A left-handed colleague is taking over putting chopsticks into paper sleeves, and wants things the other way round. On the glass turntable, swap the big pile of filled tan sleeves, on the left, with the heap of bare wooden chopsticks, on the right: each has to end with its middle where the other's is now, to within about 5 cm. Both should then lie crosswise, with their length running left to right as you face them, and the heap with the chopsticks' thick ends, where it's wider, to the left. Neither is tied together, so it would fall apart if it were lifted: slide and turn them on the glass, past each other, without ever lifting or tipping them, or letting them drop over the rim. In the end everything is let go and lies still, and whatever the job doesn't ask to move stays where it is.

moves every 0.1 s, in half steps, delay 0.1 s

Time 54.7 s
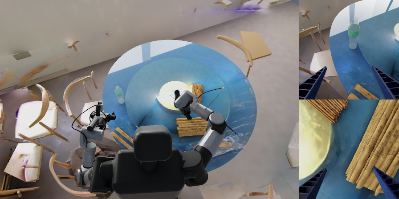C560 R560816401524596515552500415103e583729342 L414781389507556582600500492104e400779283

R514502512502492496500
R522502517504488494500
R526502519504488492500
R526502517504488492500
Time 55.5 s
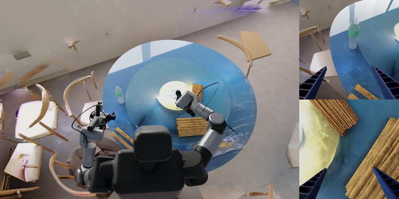C560 R566816408528593524564501424103e583729342 L414781389507556582600500492104e400779283

R528506517504488492500
R528506517504488492500
R526506517504488494500
R520504511502494496500
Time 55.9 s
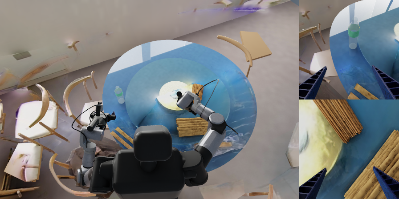C560 R570817412530591531571500430103e584729342 L414781389507556582600500492104e400779283

R522504511502494496500
R524506517504490494500
R528508517506488494500
R526508515506488494500e510512490
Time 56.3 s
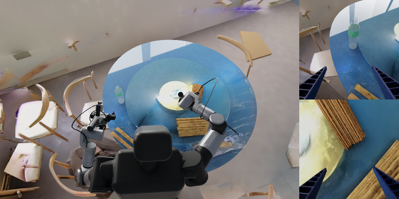C560 R573817416530588536576501435103e585730341 L414781389507556582600500492104e400779283

R526506515504488494500
R514506510502492496500
R520504513504494496500
R522506515506490496500
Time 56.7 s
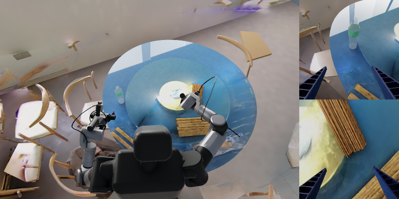C560 R577818419530586541581500441103e586731340 L414781389507556582600500492104e400779283

R528508515506488494500
R526508517504488494500
R526508517504488494500
R520506511504494496500
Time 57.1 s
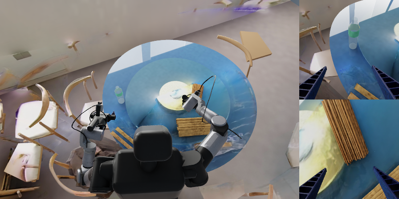C560 R580819424528583548586500449103e588732338 L414781389507556582600500492104e400779283

R520508509504494496500
R522508515506490496500
R526510513504490496500
R524508511504492496500
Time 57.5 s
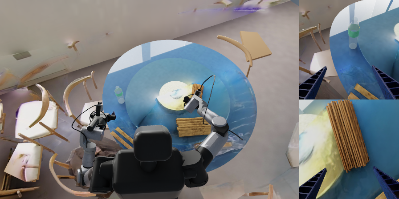C560 R583820427526580554589501455103e588733337 L414781389507556582600500492104e400779283

R522506513504492496500
R520508511504492496500
R518506506504496496500
R516508504502496496500
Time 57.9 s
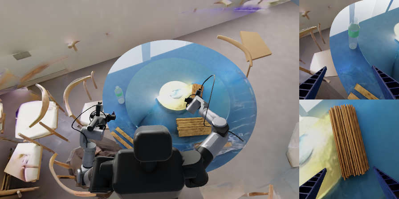C560 R586821430525578558592501461103e589734337 L414781389507556582600500492104e400779283

R514508506502496498500
R512508506502494498500
R510508504502494498500
R510508504502496498500
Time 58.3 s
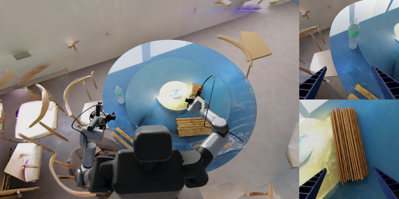C560 R587822432523576561593501464103e589734336 L414781389507556582600500492104e400779283

R510508504502498498500
R508508504502496498500
R510508502
R512508502502496498500
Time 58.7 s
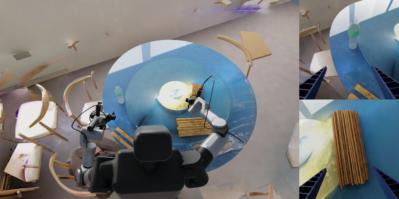C560 R588823434522574563594501467103e589735336 L414781389507556582600500492104e400779283

R508508504
R510508502502496498500
R508506504
R510508502502496496500
